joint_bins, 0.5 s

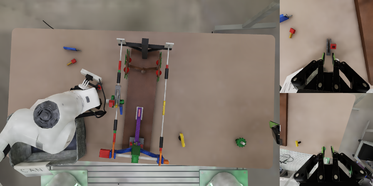R joints 7 -44 -10 -147 -5 112 -12, 363 -435 241, 17 4 -99, 26 -97 1, 31. L joints -37 -4 15 -144 1 150 8, 464 214 39, 16 -8 -98, -47 -88 0, 32. Camera 455 -8 852, 2 2 -100, -1 -100 -2

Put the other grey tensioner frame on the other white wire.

128 128 128 128 128 128 128 91 128 136 128 128 125 137 128 0
